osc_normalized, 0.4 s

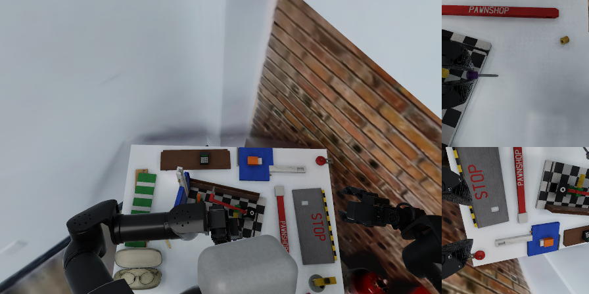R 351 -354 228, 40 30 -87, 91 -14 38, 51. L 255 -17 93, -2 -22 -97, -9 97 -22, 12. Camera 75 47 1248, 41 -1 -91, 1 -100 2

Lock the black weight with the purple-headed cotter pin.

[0.000, 0.000, 0.000, 0.000, 0.000, 0.000, -0.13, 0.108, -0.133, 0.073, 0.074, -0.243, -0.378, 1.00]
